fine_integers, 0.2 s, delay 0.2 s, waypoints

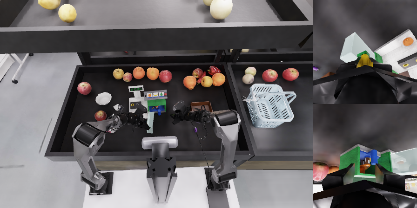R 392 -112 107, 52 54 -66, -71 71 3, 40. L 334 77 123, 34 -33 -88, 67 74 -2, 16. Camera -160 -4 1084, 54 0 -84, -3 -100 -2
39222,-11156,10747,-8782,21611,4343,4009,33351,7695,12319,9500,24990,-2665,1597

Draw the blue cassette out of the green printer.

40550,-6314,9467,-8902,21588,4239,3989,34321,10127,11907,9362,25184,-2511,1250
